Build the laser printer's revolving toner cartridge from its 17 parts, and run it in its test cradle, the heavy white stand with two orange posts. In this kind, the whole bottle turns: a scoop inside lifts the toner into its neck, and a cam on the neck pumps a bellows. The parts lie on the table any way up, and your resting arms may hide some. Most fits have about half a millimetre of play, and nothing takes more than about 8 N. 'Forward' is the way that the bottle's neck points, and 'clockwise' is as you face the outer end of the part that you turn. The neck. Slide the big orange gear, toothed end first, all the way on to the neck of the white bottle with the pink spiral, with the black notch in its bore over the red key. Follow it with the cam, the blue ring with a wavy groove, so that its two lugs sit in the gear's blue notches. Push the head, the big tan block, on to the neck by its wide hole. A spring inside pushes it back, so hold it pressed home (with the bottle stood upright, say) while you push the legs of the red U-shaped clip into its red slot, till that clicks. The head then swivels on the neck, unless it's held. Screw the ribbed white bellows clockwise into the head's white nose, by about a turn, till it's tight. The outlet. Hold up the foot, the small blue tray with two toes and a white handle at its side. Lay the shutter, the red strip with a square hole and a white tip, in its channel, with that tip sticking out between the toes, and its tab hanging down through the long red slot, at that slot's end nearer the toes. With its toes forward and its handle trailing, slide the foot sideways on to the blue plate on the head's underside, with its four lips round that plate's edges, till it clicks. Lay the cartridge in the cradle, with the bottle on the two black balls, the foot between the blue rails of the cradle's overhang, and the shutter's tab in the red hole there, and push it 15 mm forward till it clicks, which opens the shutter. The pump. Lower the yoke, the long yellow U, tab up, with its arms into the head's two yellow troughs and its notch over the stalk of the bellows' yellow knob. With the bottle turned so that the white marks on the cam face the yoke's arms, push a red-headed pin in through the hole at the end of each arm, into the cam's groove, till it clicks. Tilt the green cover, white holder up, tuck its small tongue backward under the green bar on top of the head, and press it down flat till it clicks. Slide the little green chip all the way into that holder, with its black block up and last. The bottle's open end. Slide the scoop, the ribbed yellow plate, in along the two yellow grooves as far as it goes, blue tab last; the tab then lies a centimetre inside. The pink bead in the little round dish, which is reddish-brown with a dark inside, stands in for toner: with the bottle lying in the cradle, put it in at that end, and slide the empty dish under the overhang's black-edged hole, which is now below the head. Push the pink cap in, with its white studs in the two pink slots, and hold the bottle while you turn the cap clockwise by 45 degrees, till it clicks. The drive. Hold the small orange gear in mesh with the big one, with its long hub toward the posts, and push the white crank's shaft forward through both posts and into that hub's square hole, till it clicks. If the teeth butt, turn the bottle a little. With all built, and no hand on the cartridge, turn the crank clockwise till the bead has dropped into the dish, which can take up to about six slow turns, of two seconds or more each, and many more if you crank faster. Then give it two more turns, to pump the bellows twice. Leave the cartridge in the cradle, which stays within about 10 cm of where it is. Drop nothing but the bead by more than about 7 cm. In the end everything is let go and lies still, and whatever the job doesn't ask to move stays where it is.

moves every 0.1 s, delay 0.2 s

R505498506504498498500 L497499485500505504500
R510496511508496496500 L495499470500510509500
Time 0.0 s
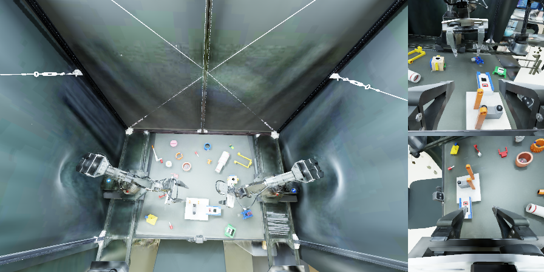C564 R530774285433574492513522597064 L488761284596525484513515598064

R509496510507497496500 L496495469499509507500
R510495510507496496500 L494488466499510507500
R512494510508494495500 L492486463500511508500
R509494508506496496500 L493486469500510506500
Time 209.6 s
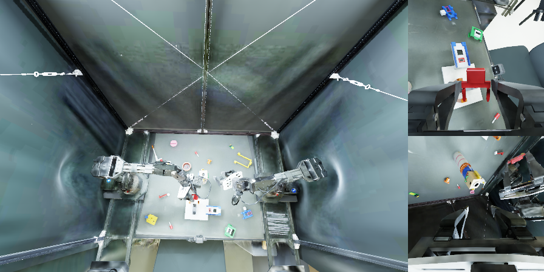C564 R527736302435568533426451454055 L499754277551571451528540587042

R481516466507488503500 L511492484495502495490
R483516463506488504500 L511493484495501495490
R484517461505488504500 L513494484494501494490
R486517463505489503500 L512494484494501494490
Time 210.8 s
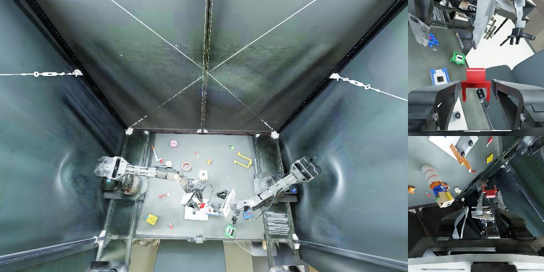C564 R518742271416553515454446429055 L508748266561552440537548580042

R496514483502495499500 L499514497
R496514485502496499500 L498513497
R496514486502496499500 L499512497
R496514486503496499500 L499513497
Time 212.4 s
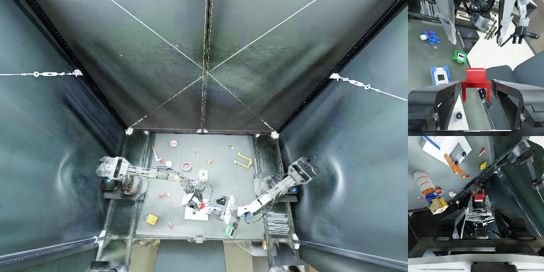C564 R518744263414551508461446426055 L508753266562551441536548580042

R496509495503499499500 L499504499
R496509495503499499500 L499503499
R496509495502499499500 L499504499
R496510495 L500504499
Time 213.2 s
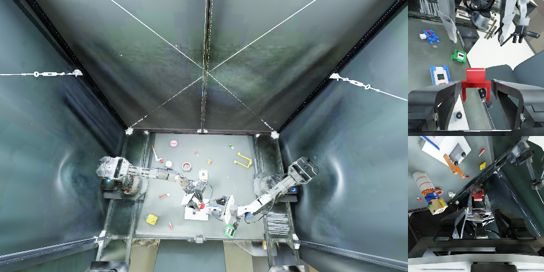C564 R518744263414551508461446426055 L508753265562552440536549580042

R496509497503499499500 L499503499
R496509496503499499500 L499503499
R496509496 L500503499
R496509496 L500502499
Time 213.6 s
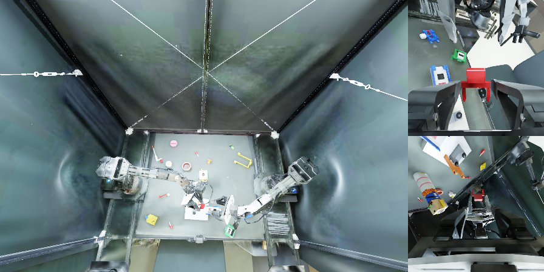C564 R518745263414551508461446425055 L508754265562552440536549580042

R496509496 L500502499
R496509496 L500502499
R496509496
R487512499501497497500
R481513502500496495500
R479507506499497496500
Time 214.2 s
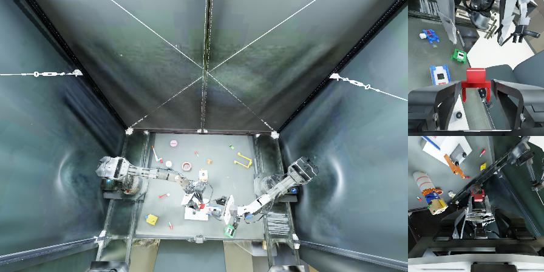C564 R518746262415552507462447424055 L508754265561552440536549580042

R480505506
R483505502
R485504500
R489501500
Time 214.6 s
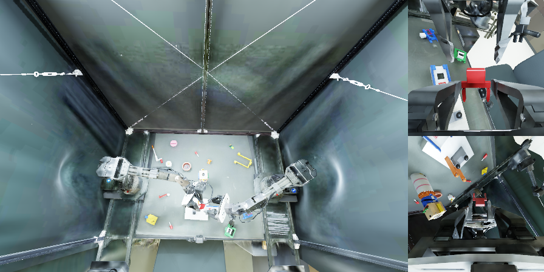C564 R513750263417556504462449423055 L508754265561552440536549580042

R489500501
R489501501
R488501501
R488502501
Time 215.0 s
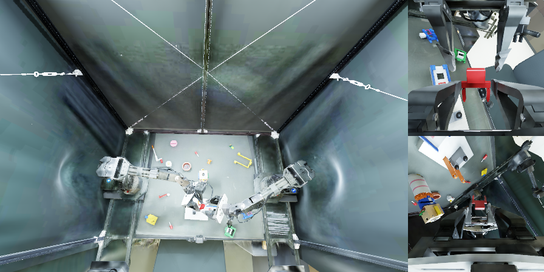C564 R510752263417556504462449423055 L508754265561552440536549579042

R490501502
R492499502
R494498501
R494497501
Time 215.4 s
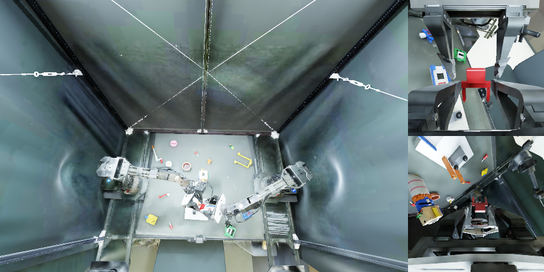C564 R508753263417556504462449423055 L508754265561552440536549579042

R494497501
R495497501
R495497501
R495497501
R495497501
R495498502
R495498502
R496498501
R497498500
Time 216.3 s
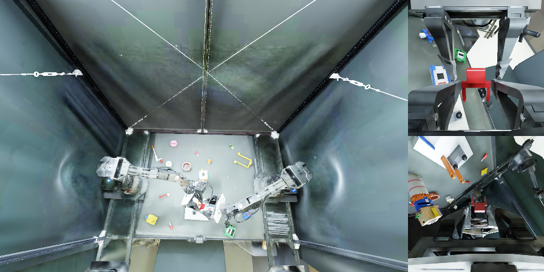C564 R508753263417556504462449423055 L508754265561552440536549579042

R497498500
R497498500
R497498500
R497498500
R497498500
R498499501
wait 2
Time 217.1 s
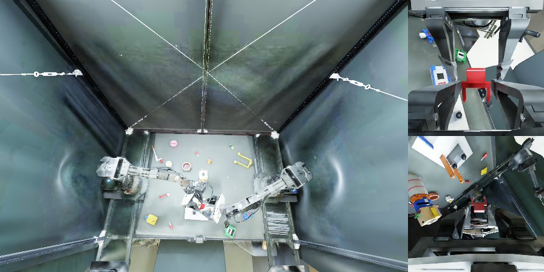C564 R507753263417555504462449423055 L508754265561552440536549579042

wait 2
R499499500500500500460
R500500501500500499460
R500500500500500499472
R500500500500500500490
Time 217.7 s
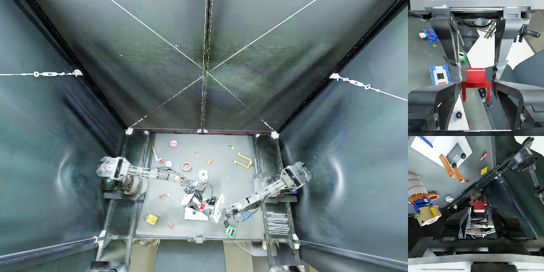C564 R507752263417555504462448423033 L508754265561552440536549579042

R500499500500500500490
R500499500501500500490
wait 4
L500500500500500500519
L500500500500500500519
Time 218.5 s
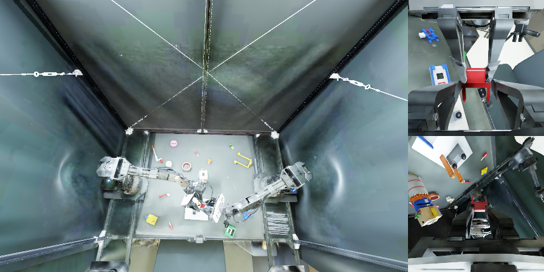C564 R507753263417556504461448424024 L508754265561552440536549579042

L500500500500500500513
hold
hold
hold
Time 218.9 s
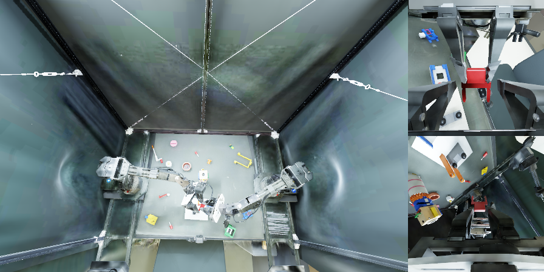C564 R507752264417556505461449424024 L508754265561552440536549579059

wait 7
L492493508
L484486516
L482478529502496499500
L485475536505493499500
L494480531507488496500
L502483524509485493500
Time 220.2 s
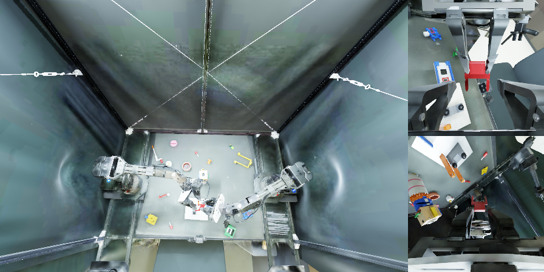C564 R507752264417556505461449423024 L504751271562553442535547581059

L505486510507484489500
L504487497505485485500
L501491492504485483500
L499494493504485483500
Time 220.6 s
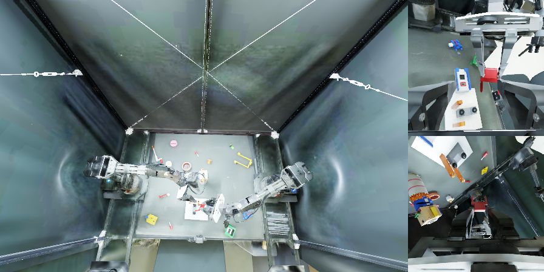C564 R507752264417556505461449423024 L504745279575552459522538590059

L495499499504485484500
L492502503505485484500
R507493504499500501490 L489507511507485486500
R513484509499501501490 L487510518507483487500
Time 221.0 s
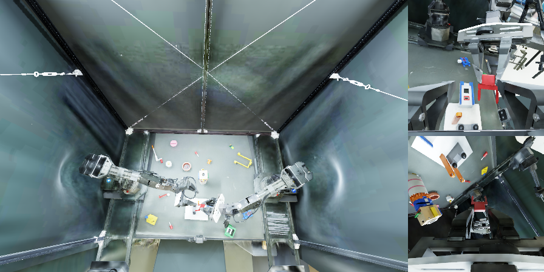C564 R507752264417556505461449423024 L503744277590537476512531594059

R511482522496504503490 L488511523508484489500
R506485532493507504490 L488509523509486490500
R502490535493508503490 L490506520508489491500
R500492537491508504490 L490505520508490491500
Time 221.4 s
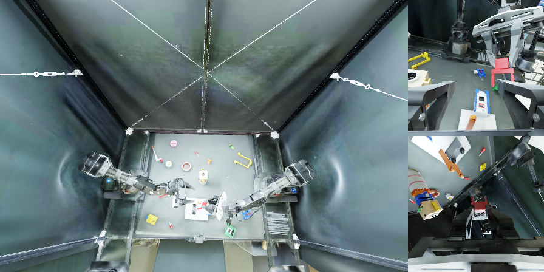C564 R509746267415553504462445426024 L498748283597524497498521598059

R500496538489508505490 L490506522509490491500
R499498535490508505490 L491506520509492492500
R500500537490508505490 L492506521510493492500
R501501538489508505490 L492505522511493491500
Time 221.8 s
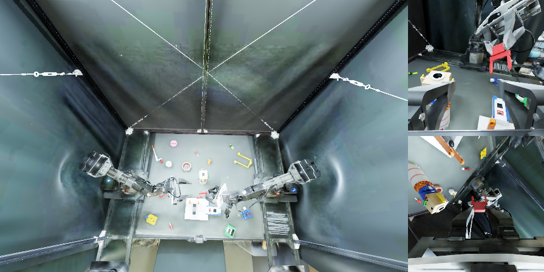C564 R508741280412548507459435436024 L494749291598513512486513598059

R501502535489507505490 L494503520510494491500
R504504537488508504490 L497505522510496490500
R505505537487507505490 L499508525511498490500
R505506533488506504490 L500508523510499491500
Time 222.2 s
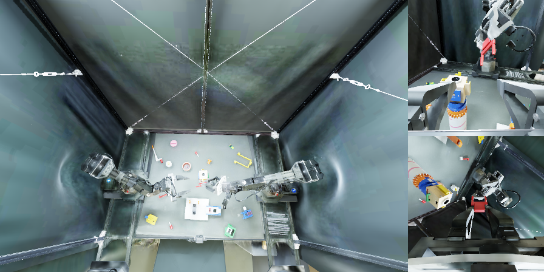C564 R508739294410542510459424449024 L491750298598500521479504598059

R508509534488507504490 L503513519507502494500
R509510531487506503490 L506517514504505497500
R509511527488505503490 L507519513502506498500
R506508517492503501490 L504513507501504499500
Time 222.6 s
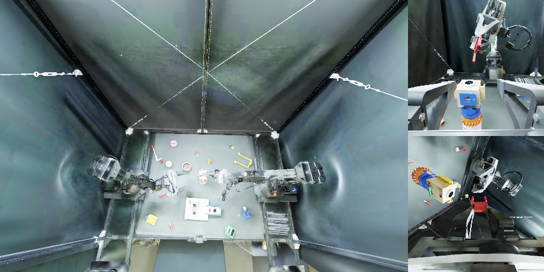C564 R510739306408537512461415465024 L492753305597489521478497598059

R506509512493503501490 L503513505500504501500
R506510509492502501490 L503515504498505502500
R506510511492503501490 L503517507498504503500
R506509511493503501490 L502515507498503503500
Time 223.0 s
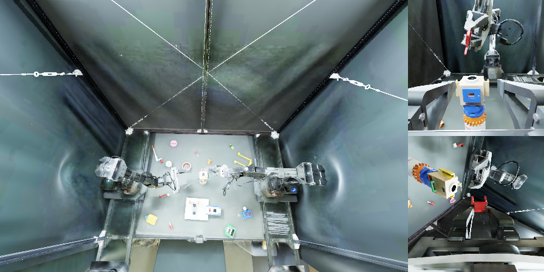C564 R512739313407535512463411474024 L494758308598487516483496599059

R505509508494503500490 L502512504498503502500
R504509507494503500490 L502511503498503502500
R504509507494503500490 L502510504498502501500
R504508507494502500490 L502509504498502501500
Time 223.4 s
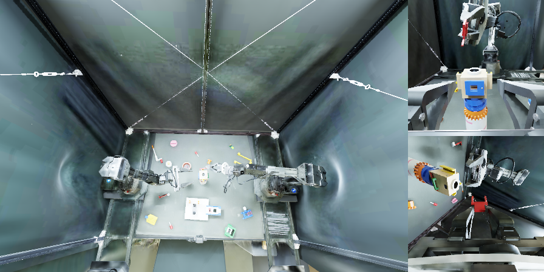C564 R513740316407534512464409480024 L495762310599490513487498599059

R504508506494502500490 L502508504
R503508504496501500490 L502505502
R502507501497501499490 L502502501
R501506501
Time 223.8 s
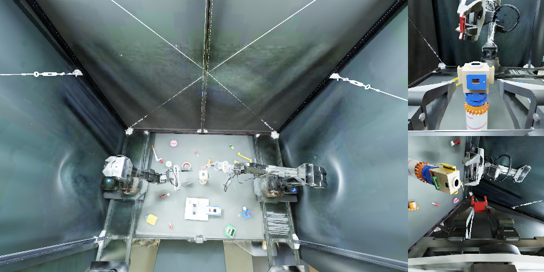C564 R514740319407533512465408485024 L495765312599492511489499599059

R501507500
R501507500
R501507500
R501507500
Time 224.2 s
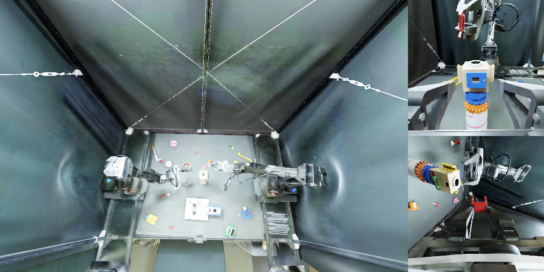C564 R514740319406533512465407485024 L495766312599492511489499599059

R501507500
R501507500
R501507500
R501507500
R500505501
R500505501
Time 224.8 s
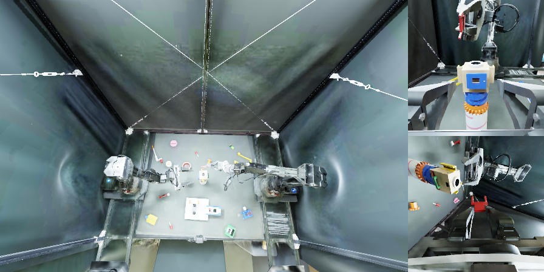C564 R514741319407533512465407486024 L496765312599492511489500599059

R500504500
R500503500
R500503499
R500503500
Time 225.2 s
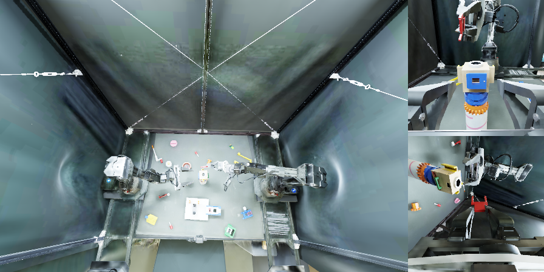C564 R514741319407534512464407487024 L496765312599492511489500599059

hold
R500502500
R500502500
R500502500
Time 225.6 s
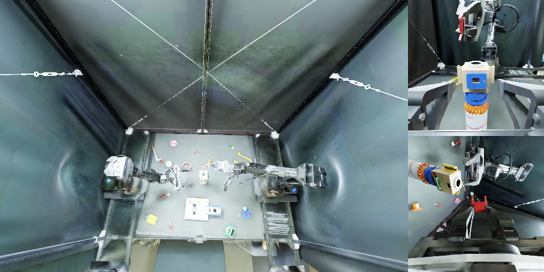C564 R514741319407534512464407487024 L496765312599492511489500599059

hold
hold
hold
hold
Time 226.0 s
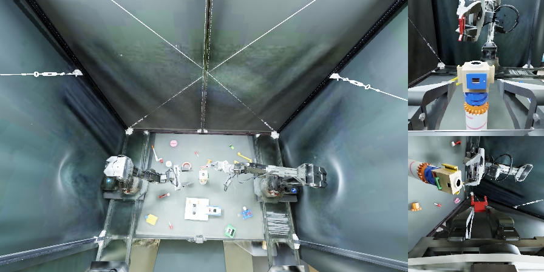C564 R514742319407534512464407487024 L496765312599492511489500599059

R507506510492502502490
R514510521485504503490
R520512526481506504490
R522512523480505504490
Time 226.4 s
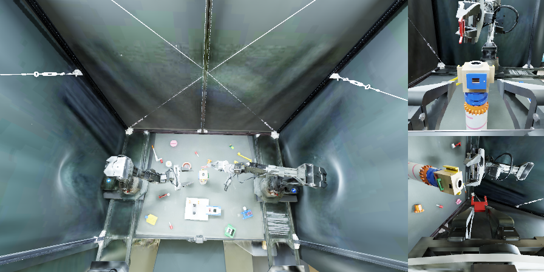C564 R516743321407534511465407494024 L496765312599492511489500599059

R521512516480504504490
R521512512479503503490
R520512510479504503490
R520512508479504503490
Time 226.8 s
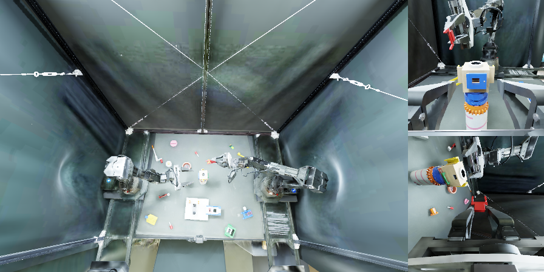C564 R523747329406533510470407520024 L496765312599492511489500599059

R518511505479503504490
R518511503479503504490
R517510501479503503490
R516510499478503503490
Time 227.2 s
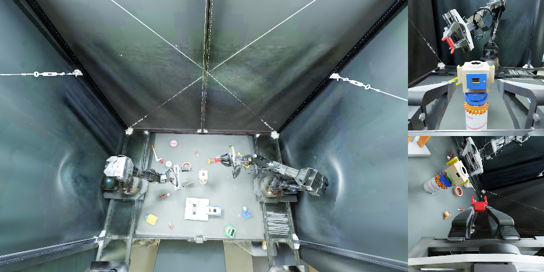C564 R530751333405531506475415546024 L496765312599492511489500599059

R514510497478502503490
R513509496478502503490
R511508495478503504490
R510508494478503504490
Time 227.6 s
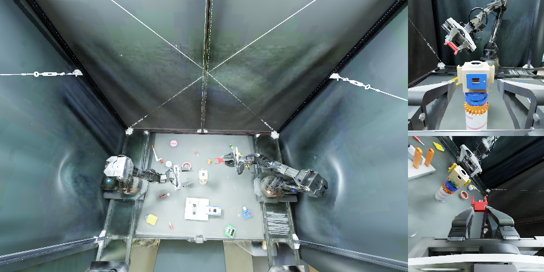C564 R535754334404528501480429568024 L496765312599492511489500599059

R508507492478503504490
R507507492478503504490
R504507491477503504490
R502507491477503504490
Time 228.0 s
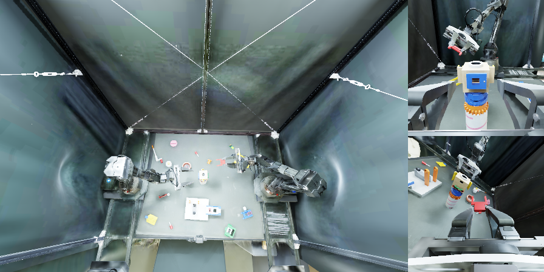C564 R539756332403524498485449585024 L496765312599492511489500599059

R498508489477503503490
R494509486478503502490
R487514478479502500490
R484518475481501498490
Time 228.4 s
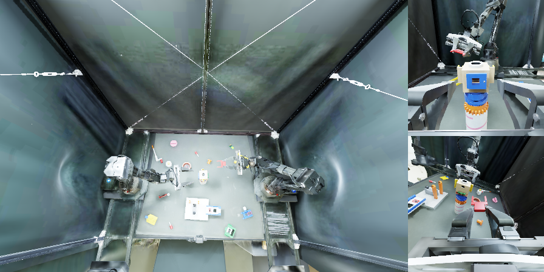C564 R539759331402519496491474596024 L496765312599492511489500599059

R486518477486501497490
R489515482491501496490
R492513484495500496490
R494512485498499496490
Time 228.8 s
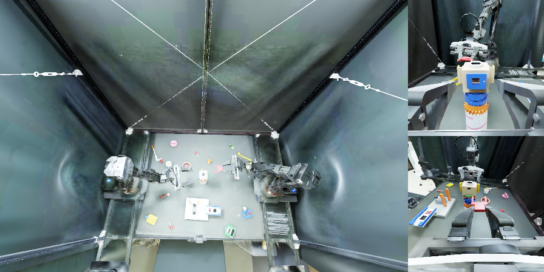C564 R534765324402520494493495600024 L496765312599492511489500599059

R495510487499499497490
R496509489499499497490
R497507490
R497506491500499498490
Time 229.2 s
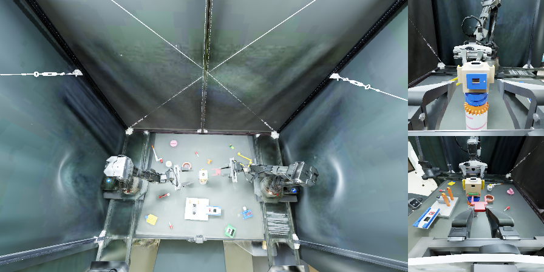C564 R532769321403524493493500600024 L496765312599492511489500599059

R497506491
R497506491500499498490
R497505492
R498503494
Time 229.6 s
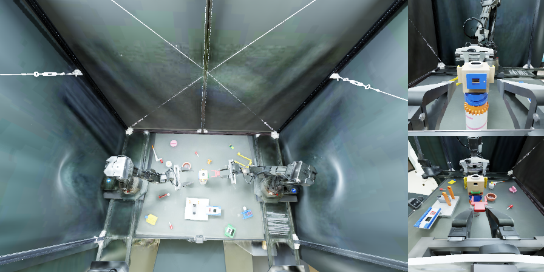C564 R531771319404526493493502600024 L496765312599492511489500599059

R499500496
R499499497
R499499497
R499499497
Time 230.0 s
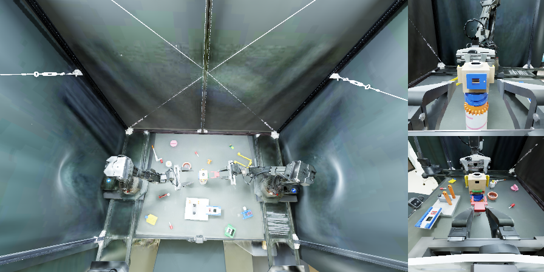C564 R530772318404527493494503600024 L496765312599492511489500599059

R499499497
R499499497
R499499497
R499499497
R499499498
R500499498
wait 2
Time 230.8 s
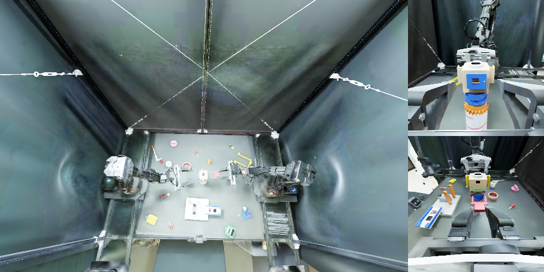C564 R530772317404527493493502600024 L496765312599492511489500599059

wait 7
L509500500500501500500
L516500501
L517501501
L515501500
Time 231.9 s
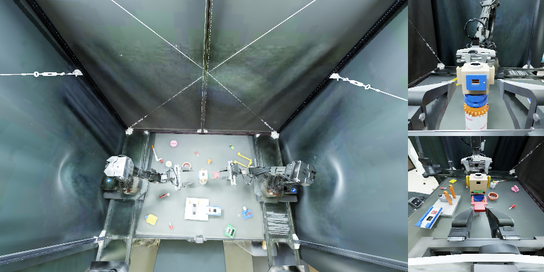C564 R530772317404527492493502600024 L497765312599492510490500599059

L513501500
L511500500
L507501500
L506501500
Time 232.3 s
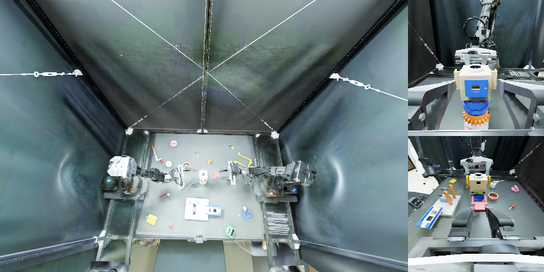C564 R530772317404527492493502600024 L502765312599492510490500599059

L507500501
L508500501
L509500501
L506500500
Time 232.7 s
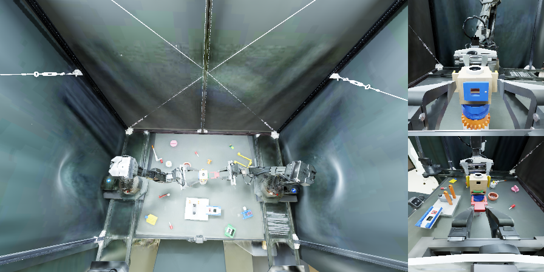C564 R530772317404527492493502600024 L505765312599492510490500599059

L503500500
hold
hold
hold
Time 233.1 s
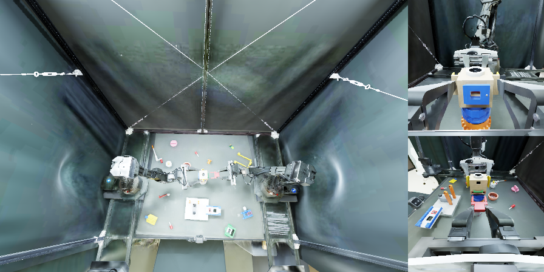C564 R530772317404527492493502600024 L507765313599492510490500599059

L501500500
L501501499
L501502499
hold
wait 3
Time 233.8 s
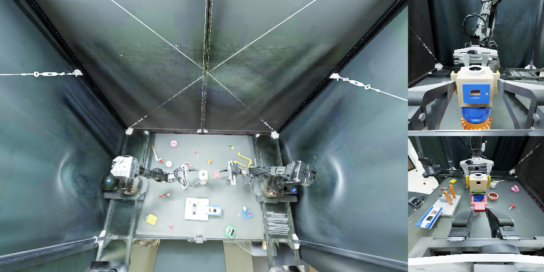C564 R530772317404527492492502600024 L507766313599492510490500599059

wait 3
L500500499500501500480
L500500500500500500480
L500500500500500500489
L500500500499500500489
L500500500500500500489
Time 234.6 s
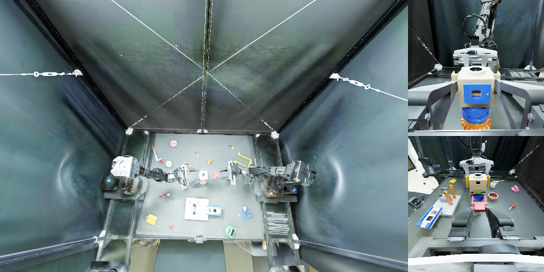C564 R530772317404527492492502600024 L507766312599492510490500600052

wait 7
L500501500
L500502500500501501490
L500502500
L499503500500501502490
L499504501
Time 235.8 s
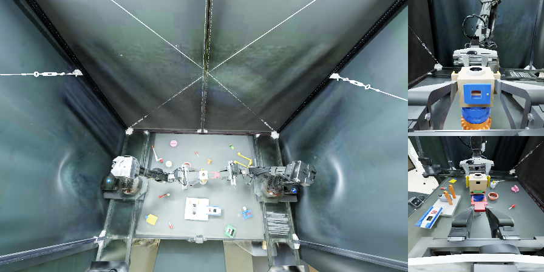C564 R530772317404527492492502600024 L507766312599492510490500600052

L499505501
L499505501499500503490
L499506500499500503490
L499506501499500503490
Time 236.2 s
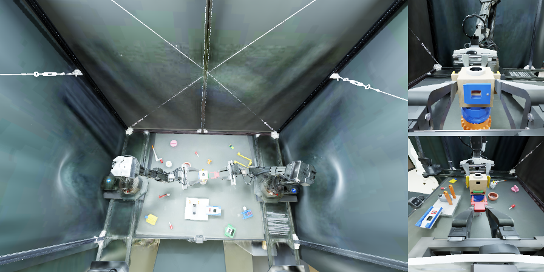C564 R530772317404527492492502600024 L507766313599492509491500600052

L498505501
L498505501
L498505501
L498506501
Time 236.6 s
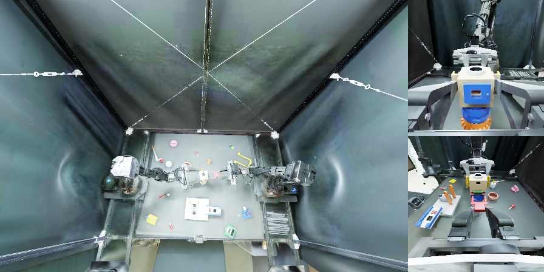C564 R530772317404527492492502600024 L507766313599493509491500600052

L498506501
L498506500
L498505501
L498506501
L498506501
L498506501
L498506501
L498506501
L498505500
L498506500
L498508500
L498508500
L497510500
L497510500
L497512500
L497512500
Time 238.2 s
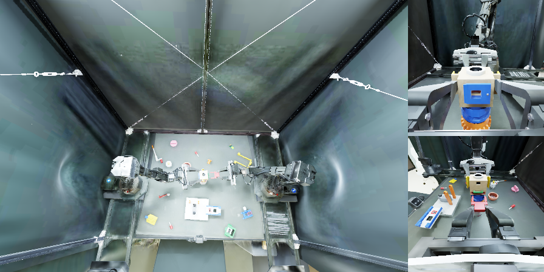C564 R530772317404527492492502600024 L507766313599492509491500600052

L497511500499500503490
L497511500499500503490
L497511500499500504490
L497511500500500504490
